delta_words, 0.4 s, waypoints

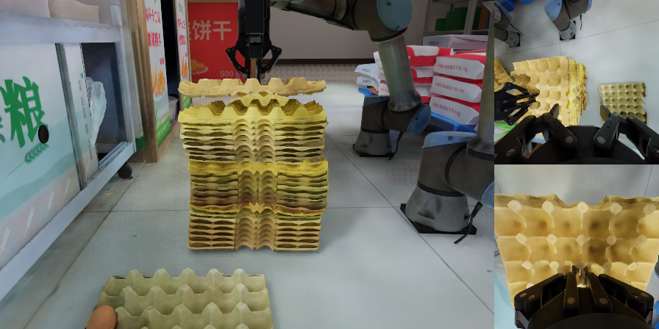R 15 100 856, 0 95 -31, 100 -1 -5, 17. L 17 16 657, 3 97 26, -6 26 -96, 87. Camera 453, 0 33 94, 100 0 0

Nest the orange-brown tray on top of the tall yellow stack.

R down 27 near 3 close 17 L right 0 open 1
